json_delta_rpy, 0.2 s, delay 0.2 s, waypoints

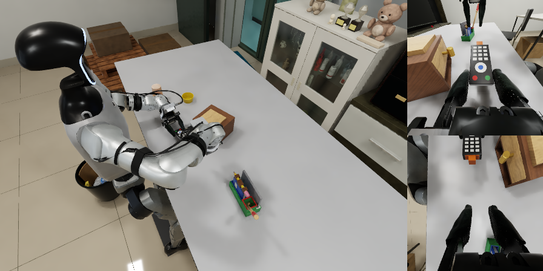R 286 -123 101, -1 44 -90, 100 4 1, 27. L 260 45 51, 9 -97 -23, -100 -9 -4, 38. Camera 63 -555 719, 31 59 -74, 89 -46 0

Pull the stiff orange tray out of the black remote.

{"right": {"position": {"x": -15.4, "y": 73.3, "z": -5.1}, "rotation": {"roll": 17.1, "pitch": -0.9, "yaw": 3.5}}, "left": {"position": {"x": -0.3, "y": 0.8, "z": -0.2}, "rotation": {"roll": 0.1, "pitch": 0.1, "yaw": -0.2}, "grip": 0.00}}
